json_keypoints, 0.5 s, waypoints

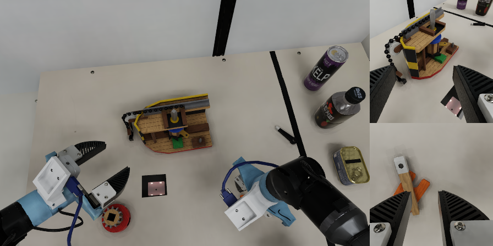R 182 -201 65, 3 8 -100, 85 53 7, 33. L 281 104 156, 57 -71 -41, -78 -62 -1, 71. Camera 121 -39 710, 38 -4 -92, -11 -99 0
{"right": {"points": [178.9, -211.6, 184.5, 159.9, -215.5, 63.1, 204.8, -187.4, 66.8]}, "left": {"points": [213.1, 190.2, 205.1, 245.7, 76.4, 155.8, 316.8, 132.5, 156.4]}}

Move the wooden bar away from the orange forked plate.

{"right": {"points": [161.4, -217.5, 172.2, 139.0, -236.6, 52.2, 183.6, -197.8, 52.3]}, "left": {"points": [213.1, 190.2, 204.6, 245.3, 76.0, 155.4, 317.3, 132.9, 156.0]}}
